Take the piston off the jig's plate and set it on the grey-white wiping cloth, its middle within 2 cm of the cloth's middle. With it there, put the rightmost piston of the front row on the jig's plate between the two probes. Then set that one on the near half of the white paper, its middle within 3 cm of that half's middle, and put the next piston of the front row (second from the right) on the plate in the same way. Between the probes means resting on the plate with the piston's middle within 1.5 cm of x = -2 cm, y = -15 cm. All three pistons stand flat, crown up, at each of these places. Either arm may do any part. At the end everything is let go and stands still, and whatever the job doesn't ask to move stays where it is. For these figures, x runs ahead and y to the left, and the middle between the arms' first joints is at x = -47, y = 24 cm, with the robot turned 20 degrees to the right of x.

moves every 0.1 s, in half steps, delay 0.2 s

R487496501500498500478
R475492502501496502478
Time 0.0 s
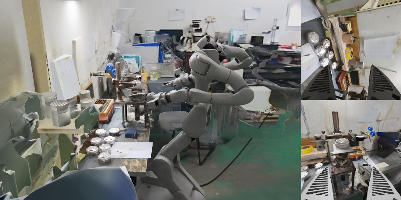C520 R520657763415539536539499592119e675605739 L472653644415536538467407516119e629618593

R453482506501494504491
R439478509501494504500e460562529
R433472510504492505500e450564537
R432470512504492505500
R433472510504492505500
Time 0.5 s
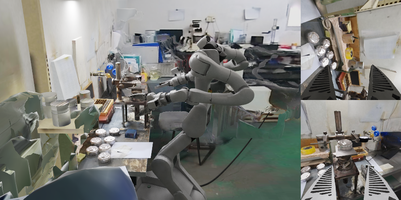C520 R512656763414539532535501594096e670612744 L472653644415536538467407516119e629618593

R437472510504494505500
R456478509
R464480506501496504500
R465484505
R465484505501496502500e469504534
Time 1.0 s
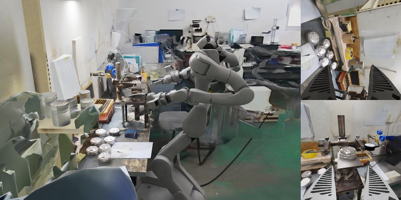C520 R499652764411537527530500595096e659621754 L472653644415536538467407516119e629618593

R470486506e471500531
R475484508503498503500
R479484506
R482488503
R486488503501498502500
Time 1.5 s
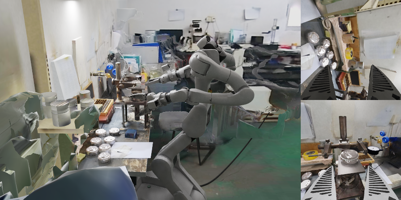C520 R493650765410537525527500596096e653623760 L472653644415536538467407516119e629618593

R486490503
R486492503
R486492503
R489494504501498502500
R493494503
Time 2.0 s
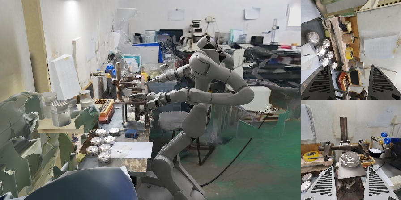C520 R490649765410536525526500596096e651623762 L472653644415536538467407516119e629618593

R495494504
R495492504
R497492503
R497492503
R496494501
R498496501
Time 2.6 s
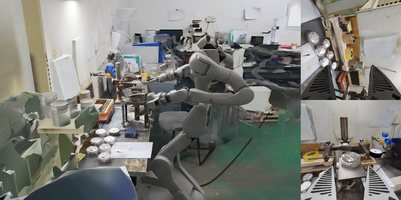C520 R490649765410536524526500597096e650623762 L472653644415536538467407516119e629618593

hold
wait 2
R487504505
R475508508
R461510511
R454510514
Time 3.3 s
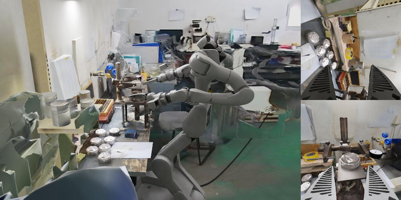C520 R487650766410536524525500597096e648624763 L472653644415536538467407516119e629618593

R466500512
R470496512
R471506509
R472504511
R476500510
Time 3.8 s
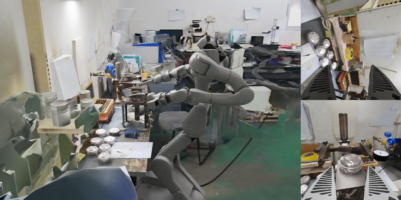C520 R479653768410536524525500597096e639626768 L472653644415536538467407516119e629618593

R480502508
R483502507
R488502507
R493502505
R494504502
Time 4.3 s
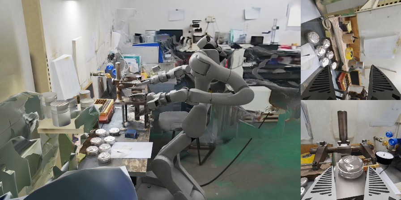C520 R474654769409535524525500597096e635628770 L472653644415536538467407516119e629618593

R492504501
R490504502
R493502503
R496502501
R500504500
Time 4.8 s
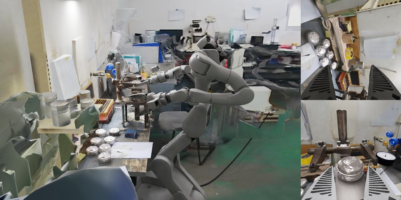C520 R473654770409535524525500597096e633629770 L472653644415536538467407516119e629618593

R502506499
R502506499
R502506499
R502504499
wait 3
R500502500500500500460
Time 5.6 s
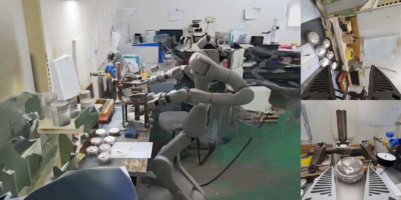C520 R472654770409535524526500597096e632629770 L472653644415536538467407516119e629618593

R500502500500500500460
R500502500500500500460
R500502500500500500460
R500502500500500500460
hold
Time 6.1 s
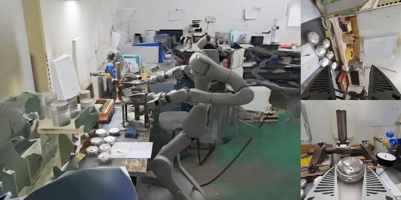C520 R472654770409535524526500597079e633629770 L472653644415536538467407516119e629618593

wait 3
R509498496
R518496491
R525496488
R527500487
R526498490
R526496490
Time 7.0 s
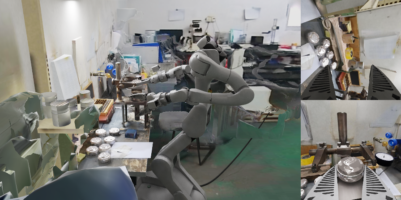C520 R475652769409535524526500597079e635628770 L472653644415536538467407516119e629618593

R532490489
R540486488
R554486485
R563484481
R554498463496492495490
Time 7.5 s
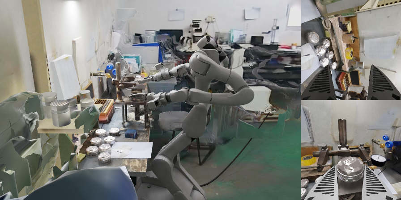C520 R482646769409533525526499597079e643624767 L472653644415536538467407516119e629618593

R539510448496484495490
R526512442499474496490
R518512443499468498490
R517518439499466496490
R514516438499466498490
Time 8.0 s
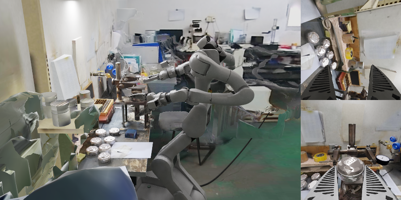C520 R490644757406534508508500600079e653620762 L472653644415536538467407516119e629618593

R508514434500466500490
R505514433499466498490
R501516433500468500490
R497520432502470499490
R492526432500474500490
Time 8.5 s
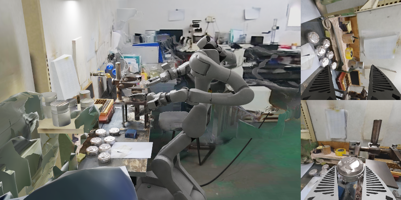C520 R491648740409535480478500598079e654616763 L472653644415536538467407516119e629618593

R484520438501478504490
R478518444501486504490
R474518446501492504490
R469520450502494506490
R466518453503496507490
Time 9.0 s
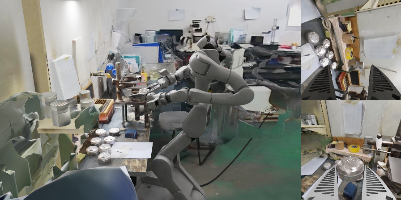C520 R490659724414537465464503593079e647616769 L472653644415536538467407516119e629618593

R462516459505496507490e458544504
R459512463503496507490e465568484
R455510464501498508490
R455512464503500507490
R456514466503500507490
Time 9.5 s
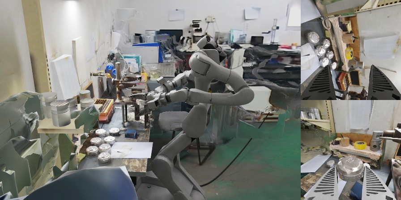C520 R486670712415538463460502592079e638623771 L472653644415536538467407516119e629618593

R457516463500498506490
R461522462
R462524459
R464526458500498504490
R462526459
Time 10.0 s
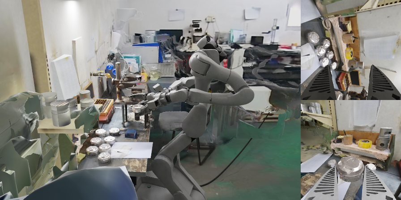C520 R478681700415537462459501591079e631638762 L472653644415536538467407516119e629618593

R464526458
R466526458500498504490
R466528458
R463526457499498503490
R462524455
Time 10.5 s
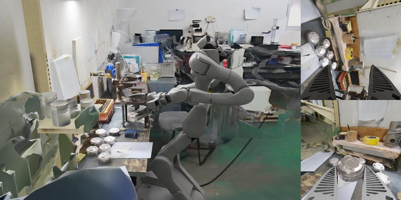C520 R473692690416537460458500591079e624647753 L472653644415536538467407516119e629618593

R463526457500498504490
R465526456498496505490
R465526456
R463526457
R464526454500498504490
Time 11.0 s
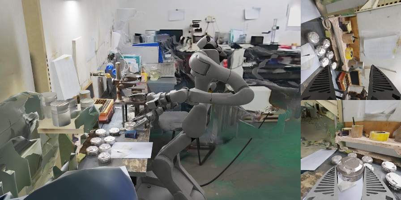C520 R467704678417537458455501589079e616654743 L472653644415536538467407516119e629618593

R464524454
R464524454499498503490
R464528454497496503490
R465530456498496505490
R467534461
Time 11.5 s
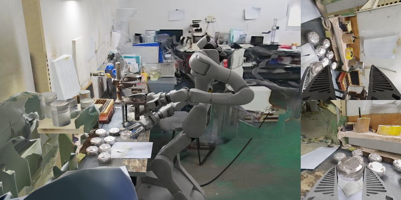C520 R460717665418537456453501588079e607658732 L472653644415536538467407516119e629618593

R471534466
R478514479
R483510485
R484516487
R488520486
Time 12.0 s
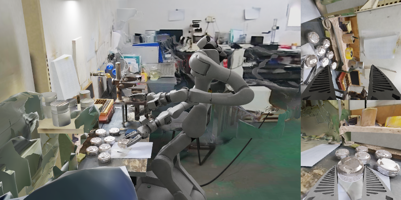C520 R457727659418537456453500588079e599659724 L472653644415536538467407516119e629618593

R487502490
R489498494
R489502494
R491504493
R489498494
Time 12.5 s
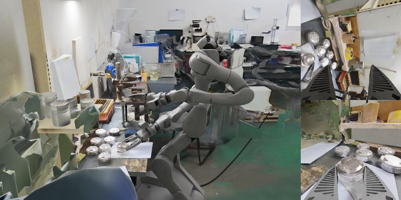C520 R456733657418537456453500588079e596659720 L472653644415536538467407516119e629618593

R490494496
R491494495
R491496495
R494500496
R494502496
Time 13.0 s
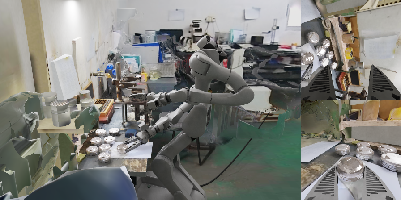C520 R455735656418536456453500588079e593658717 L472653644415536538467407516119e629618593

R497502497
hold
hold
hold
hold
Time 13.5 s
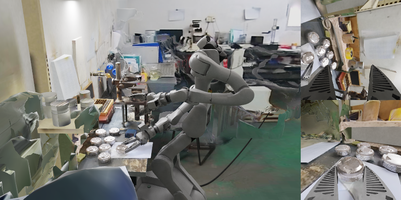C520 R454735656417535456453500588079e592658716 L472653644415536538467407516119e629618593

R500500500502498499534
R500500500500500500534
R500500500500500500529
R496494500500500500507
R496494500
hold
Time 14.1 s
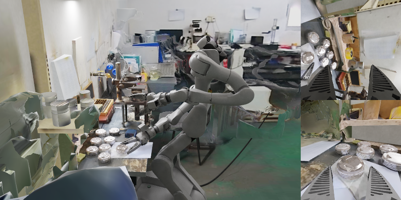C520 R454736655418535455452500588111e592658716 L472653644415536538467407516119e629618593

hold
hold
R501484502
R503468501
R509446505
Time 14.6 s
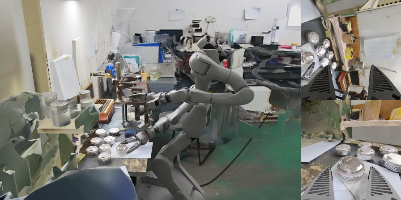C520 R454734655418535455452500588111e593658718 L472653644415536538467407516119e629618593

R521438509
R522450528500504494500
R516466545499506492500
R512492558501512487500
R508510563504516483500
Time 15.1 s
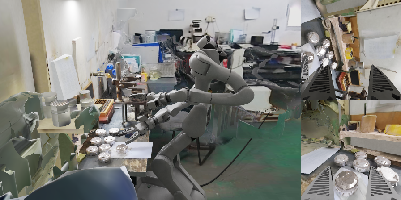C520 R453718660417535456453499588111e599659725 L472653644415536538467407516119e629618593

R508520562502516484500
R505522561500514485500
R508524562502512484500
R506522562503512486500
R504520563501512487500
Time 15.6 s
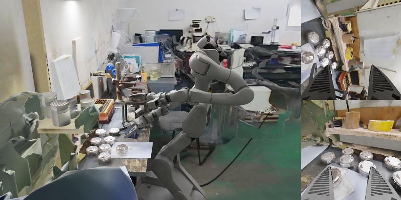C520 R450718678417546468465501594111e601658730 L472653644415536538467407516119e629618593

R501520562501514487500
R498518565504514488500e497500497
R498516564504512488500
R497514562502512488500
R495512562502512488500
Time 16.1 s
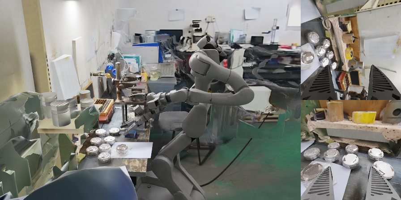C520 R449721696419555479476501597111e599658732 L472653644415536538467407516119e629618593

R489506565502512488500
R488504561503512490500
R492500538502508495500
R493502531500506496500
R493504535500508494500
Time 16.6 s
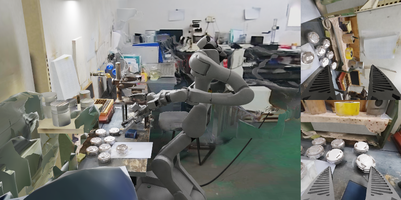C520 R447724709423562487484501599111e595658733 L472653644415536538467407516119e629618593

R492504538501508493500
R494502528502506495500
R494502524501504497500
R497502519499504498500
R498502516499504496500
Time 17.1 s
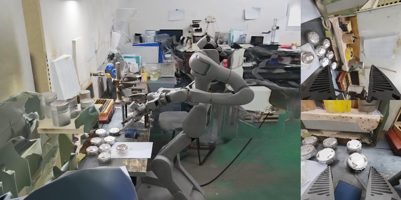C520 R446725717425565492489500599111e592657733 L472653644415536538467407516119e629618593

R498502512
R498500512501502497500
R498502512
R496500512499504498500
R496500512
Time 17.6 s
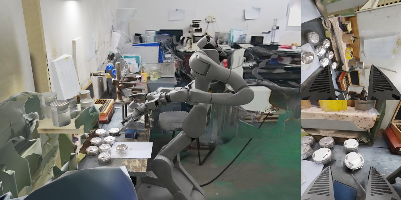C520 R445725720426567493491500600111e591657734 L472653644415536538467407516119e629618593

R499500507
hold
hold
hold
hold
hold
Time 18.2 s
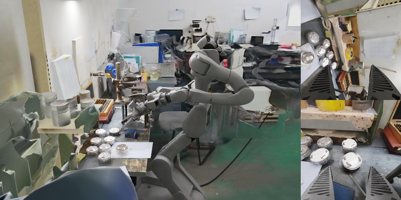C520 R445725722426567494493501600111e589657734 L472653644415536538467407516119e629618593

R489508504
R478516505
R461522499
R455526495
R466514496
R472510494
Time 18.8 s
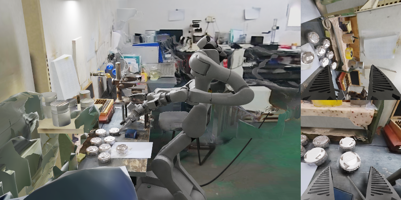C520 R440731723427568495493501600111e584656733 L472653644415536538467407516119e629618593

R473516492
R473516492
R475510493
R480506493
R484504491
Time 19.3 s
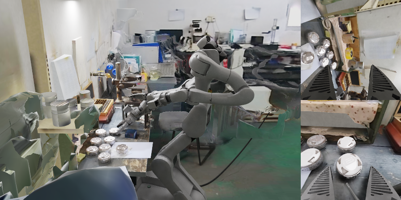C520 R434735723427568495494501600111e578654731 L472653644415536538467407516119e629618593

R486504493
R489502494
R489502494
R488502492
R488502492
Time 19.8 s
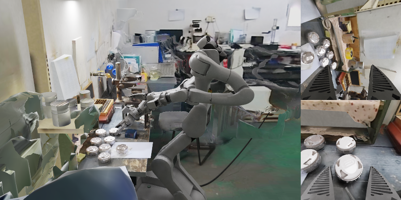C520 R432737723427568495494501600111e575653729 L472653644415536538467407516119e629618593

R491500493
R494498491
R497498493
R497498493
R497498493
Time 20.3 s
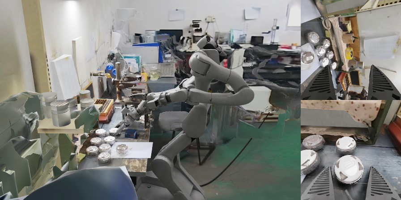C520 R430738723427568495494501600111e573653729 L472653644415536538467407516119e629618593

R497498493
R499498496
hold
hold
R499500498502500499460
R500500500502500499460
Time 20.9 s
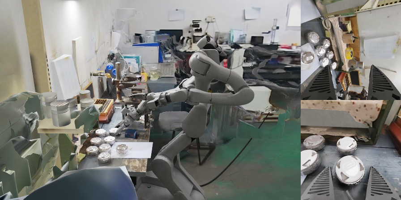C520 R430738722427568494493501600111e573653728 L472653644415536538467407516119e629618593

R501500502500502500460
R501500502500502500460
R501500502500500500460
R502502499500500500460
hold
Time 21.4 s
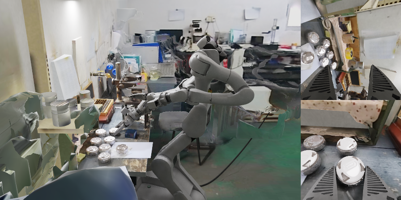C520 R430738722426568495493500600086e574653729 L472653644415536538467407516119e629618593

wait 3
R506486500
R514472498
R535456501
R553450498
R570440498
R584438494499496496490
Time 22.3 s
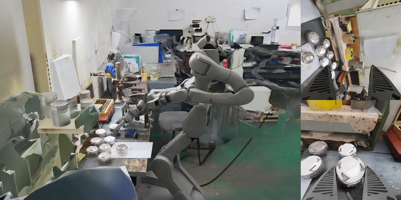C520 R432725722425566495493500600086e579654732 L472653644415536538467407516119e629618593

R597444493500494496490
R600448496500496496490
R601450494500496496490
R600450492499494496490
R601448489499494496490
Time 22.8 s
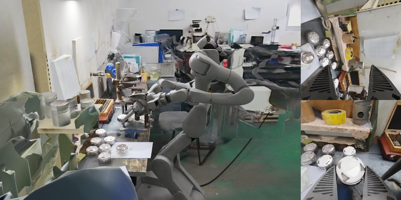C520 R451705722425566493491500600086e594656737 L472653644415536538467407516119e629618593

R600448492500494496490
R598446493500494496490
R594442497500494496490e548490524
R586436500499494496490e533490523
R576430512
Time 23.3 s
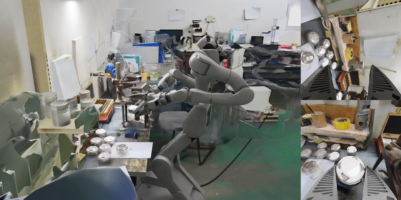C520 R473687721426567489486501599086e606655741 L472653644415536538467407516119e629618593

R565426517
R556420527503502497490e497464579
R536406546504506499490e485446601
R517384558503508503490e492408641
R506386575505510502490e501388642
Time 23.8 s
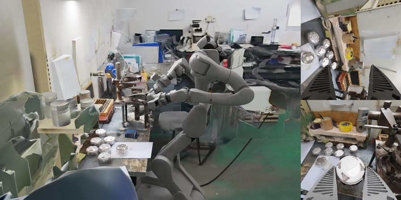C520 R488669725428569487485503599085e609648756 L472653644415536538467407516119e629618593

R501404582507510501490
R498430576505510502490
R495450573503512501490e524430549
R497470568500514500490e533436539
R505490567499516498490
